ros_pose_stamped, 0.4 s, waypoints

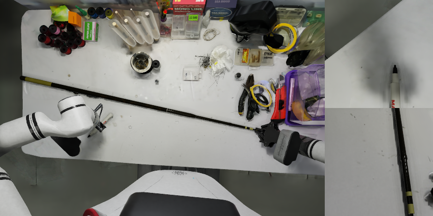R 151 -288 13, 8 45 -89, 98 -18 0, 5. L 158 312 62, -20 20 -96, 68 74 1, 29. Camera 275 10 857, -7 8 -99, 4 -100 -8
right_pose: {position: {x: 0.1515, y: -0.2881, z: 0.0135}, orientation: {x: -0.745, y: -0.624, z: -0.179, w: 0.152}}
right_gripper: {position: 0.0048}
left_pose: {position: {x: 0.1577, y: 0.3119, z: 0.0617}, orientation: {x: -0.359, y: -0.923, z: -0.056, w: 0.130}}
left_gripper: {position: 0.0295}

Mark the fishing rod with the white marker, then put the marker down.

right_pose: {position: {x: 0.1515, y: -0.2879, z: 0.0135}, orientation: {x: -0.746, y: -0.624, z: -0.178, w: 0.151}}
right_gripper: {position: 0.0000}
left_pose: {position: {x: 0.1567, y: 0.3073, z: 0.0615}, orientation: {x: -0.362, y: -0.922, z: -0.051, w: 0.128}}
left_gripper: {position: 0.0303}
